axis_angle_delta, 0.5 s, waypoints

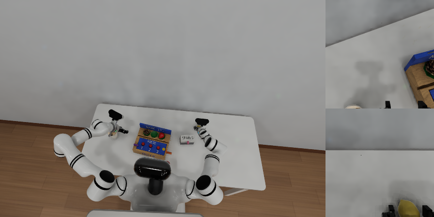R 536 -322 22, 59 -5 -81, -7 -100 1, 52. L 416 264 190, 36 -19 -91, -46 -89 1, 52. Camera -112 -28 1396, 51 1 -86, 4 -100 1

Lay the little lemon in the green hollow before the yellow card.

right position: 0.0 0.0 0.0; rotation: 0.01 -0.08 -1.00 0.4; gripper: 2.1
left position: 0.0 0.3 0.1; rotation: -0.18 -0.53 0.83 0.3
